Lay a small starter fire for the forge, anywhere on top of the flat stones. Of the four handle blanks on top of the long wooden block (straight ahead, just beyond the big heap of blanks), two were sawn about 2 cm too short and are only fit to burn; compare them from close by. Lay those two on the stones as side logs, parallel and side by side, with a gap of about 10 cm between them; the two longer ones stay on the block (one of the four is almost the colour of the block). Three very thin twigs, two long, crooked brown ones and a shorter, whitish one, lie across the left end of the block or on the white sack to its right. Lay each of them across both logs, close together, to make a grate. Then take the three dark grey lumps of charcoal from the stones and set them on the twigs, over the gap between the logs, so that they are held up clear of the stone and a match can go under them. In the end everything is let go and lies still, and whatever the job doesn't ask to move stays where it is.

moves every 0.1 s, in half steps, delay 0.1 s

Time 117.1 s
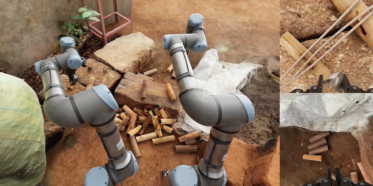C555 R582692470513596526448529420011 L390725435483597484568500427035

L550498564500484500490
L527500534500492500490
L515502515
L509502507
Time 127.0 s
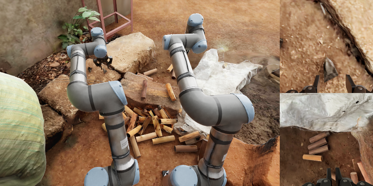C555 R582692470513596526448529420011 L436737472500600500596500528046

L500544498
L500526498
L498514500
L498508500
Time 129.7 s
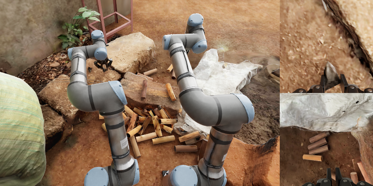C555 R582692470513596526448529420011 L436737472501600499596500529028

L500462502
L500474502
L500482500
L500486500
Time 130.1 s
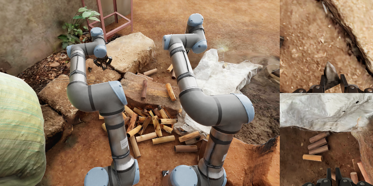C555 R582692470513596526448529420011 L436733472501600499596500529028

L500490500
L500494500
L500496500
hold
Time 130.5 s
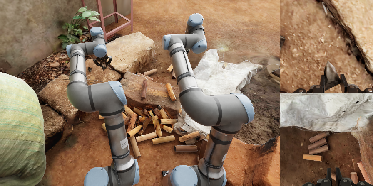C555 R582692470513596526448529420011 L436732472501600499596500529028

hold
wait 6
L485494487500504500490
L443478451500512500490
L393458401500524500490
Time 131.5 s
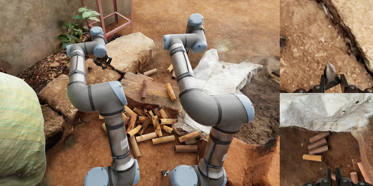C555 R582692470513596526448529420011 L435731471500600500596500529028

L350442347500534500490
L330438308500542500490
L365452339500534500490
L381460340500532500490
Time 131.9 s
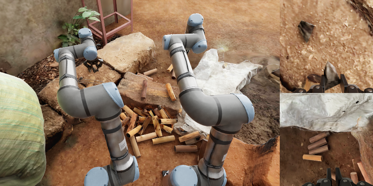C555 R582692470513596526448529420011 L416724451500600500599500513028

L414472371500526500490
L441482407500518500490
L465490441500512500490
L481496468500506500490
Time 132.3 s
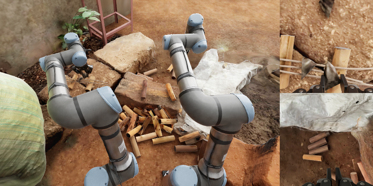C555 R582692470513596526448529420011 L408721439500600500600500505028

L491498485
L495500492
hold
hold
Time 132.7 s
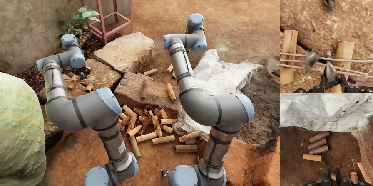C555 R582692470513596526448529420011 L407721437500600500600500504028

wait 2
L500512502
L500524502
L498528502
L500538502
L500544502
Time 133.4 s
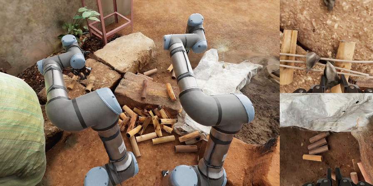C555 R582692470513596526448529420011 L406723437500600500600500504028

L500544502
L500538502
L500532500
L500526500
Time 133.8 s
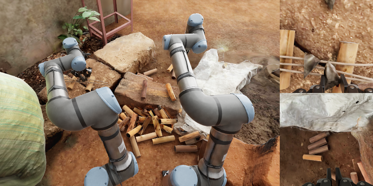C555 R582692470513596526448529420011 L406727437500600500600500504028

L500520500
L500514500
L500510500498500500514
L500508500498500500507
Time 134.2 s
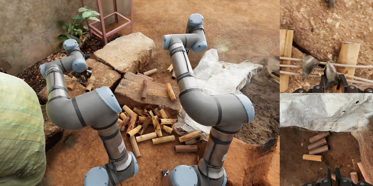C555 R582692470513596526448529420011 L406729437500600500600500504028

L500506500498500500507
L500504500500500500507
hold
hold
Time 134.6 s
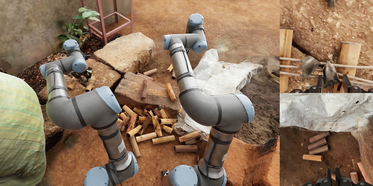C555 R582692470513596526448529420011 L406730437500600500600500504035

hold
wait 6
L500486500
L500474500
L500462500
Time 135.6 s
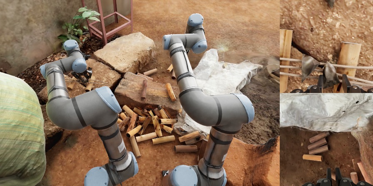C555 R582692470513596526448529420011 L406730437500600500600500504035

L500454502500500500512
L500452502500500500512
L500450502500500500512
L500456500500500500512
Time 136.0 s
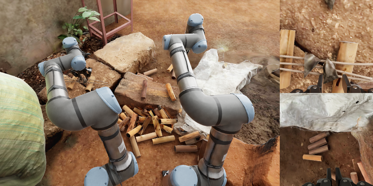C555 R582692470513596526448529420011 L406724437500600500600500504045

L500468500
L500480500
L500488500
L500494500
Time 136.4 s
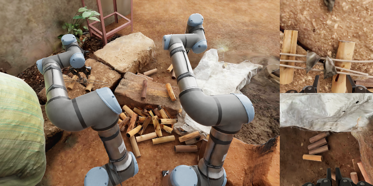C555 R582692470513596526448529420011 L406721437500600500600500504047

L500496500
hold
hold
hold
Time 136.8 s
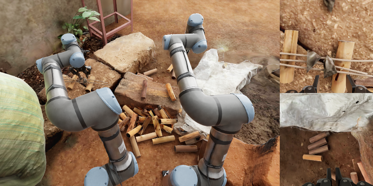C555 R582692470513596526448529420011 L406720437500600500600500504047

hold
L497502514500502500500
L492508547500510500500
L484518594500520500500
L480534640498530500500
L480552679498538500500
L483568696498544500500
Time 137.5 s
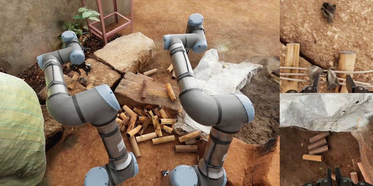C555 R582692470513596526448529420011 L404722450500600500600500495047

L491580694500546500500
L497584671500542500500
L504572630500534500500
L506554586500522500500
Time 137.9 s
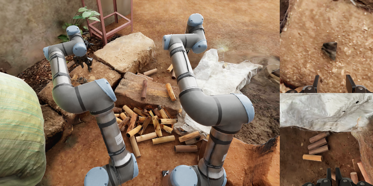C555 R582692470513596526448529420011 L403730472500600500597500477047

L504536550500514500500
L504522526498506500500
L503514512
L503510506
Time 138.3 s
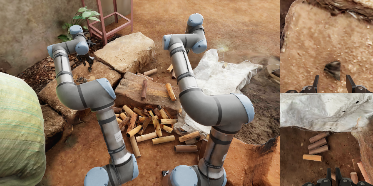C555 R582692470513596526448529420011 L403734478500600500596500472047

L500508502
L500506502
L500506500
L500506500
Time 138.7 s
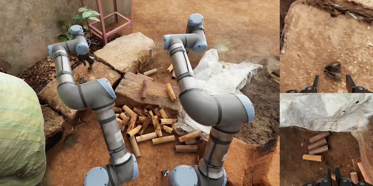C555 R582692470513596526448529420011 L403734478500600500596500472047

L502506500
L502506500
L502506500
L502506500
L500506500
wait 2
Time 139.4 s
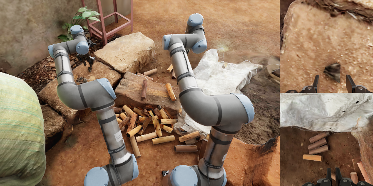C555 R582692470513596526448529420011 L404735478500600499596500472047

hold
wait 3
L500516500
L500552502
L502572502502502500500
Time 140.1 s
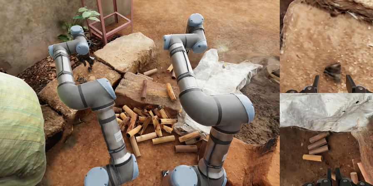C555 R582692470513596526448529420011 L404736478500600499596500472047

L502566500
L502548500
L502528500
L502516500
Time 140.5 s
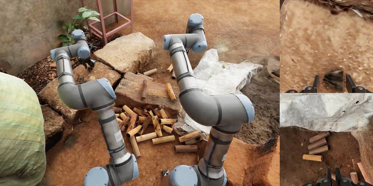C555 R582692470513596526448529420011 L404743478500600500596500471047

L502508500
L502504500
L502504500
hold
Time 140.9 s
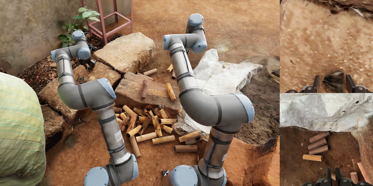C555 R582692470513596526448529420011 L404744478500600500596500471047

L500502498498500500460
L500502498498500500460
L500502498500500500460
hold
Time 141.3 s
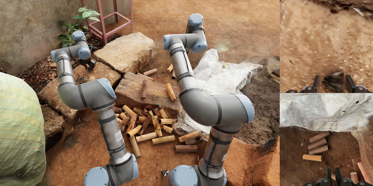C555 R582692470513596526448529420011 L404744478500600499596500471034

L500500500500500500466
L500500500500500500466
L500498500500500500466
hold
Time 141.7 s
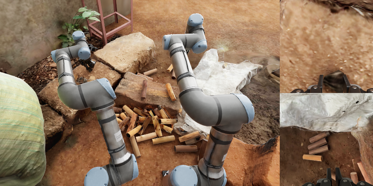C555 R582692470513596526448529420011 L404744478500600499596500471034

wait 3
L500486500
L500474500
L500474500
L500466500
L500460500
L500454500
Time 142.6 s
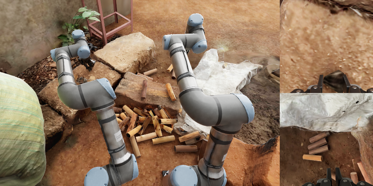C555 R582692470513596526448529420011 L404741478500600499596500471034

L500450500
L500454500
L500452500
L500452500
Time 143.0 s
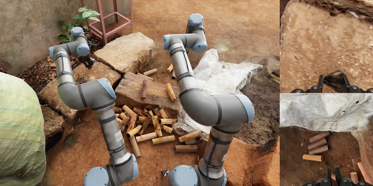C555 R582692470513596526448529420011 L404736478500600499596500471034

L500456500
L500466500
L500476500
L500484500
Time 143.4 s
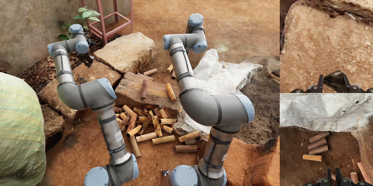C555 R582692470513596526448529420011 L404732478500600499596500471034

L500490502
L500494502
hold
hold
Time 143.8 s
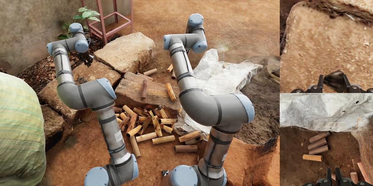C555 R582692470513596526448529420011 L404731478500600499596500471034

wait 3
L500502498500502500490
L495498492500508500490
L488494481500516500490
L481486470500526500490
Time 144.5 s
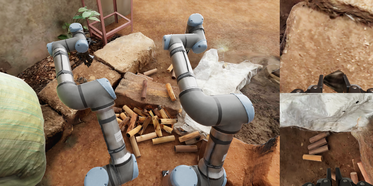C555 R582692470513596526448529420011 L403730478500600500595500468034

L470480458500536500490
L463478447500548500490
L458474437500556500490
L455472428500564500490
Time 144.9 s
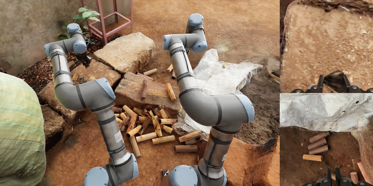C555 R582692470513596526448529420011 L400728473500600500589500454034

L455470418500570500490
L454470412500574500490
L456472408500576500490
L457474405500576500490
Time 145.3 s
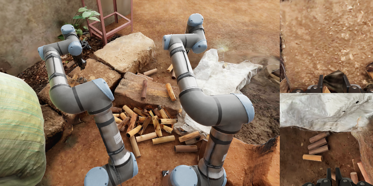C555 R582692470513596526448529420011 L395725463500600500572500430034

L461476405500574500490
L466478407500572500490
L470482412500566500490
L475484418500560500490
